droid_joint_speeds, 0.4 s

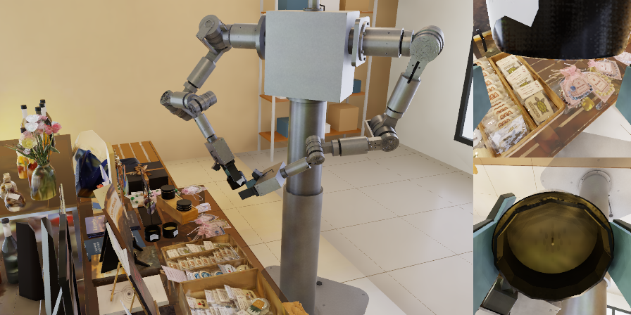R joints 122 -66 24 105 58 -71 -72, 261 -180 305, -11 50 -86, -71 -65 -29, 63. L joints -81 -108 152 -71 -12 27 32, 254 -133 258, 17 -84 -51, -98 -20 0, 82. Torso joints 349. Base. Camera 1574 505 916, -84 -43 -34, -46 89 0

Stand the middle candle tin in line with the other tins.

[-0.05, 0.03, -0.06, -0.10, -0.13, 0.09, 0.01, 0.36, 0.00, 0.00, 0.00, 0.00, 0.00, 0.00, 0.00, 0.00, 0.000, 0.000, 0.000, 0.000]
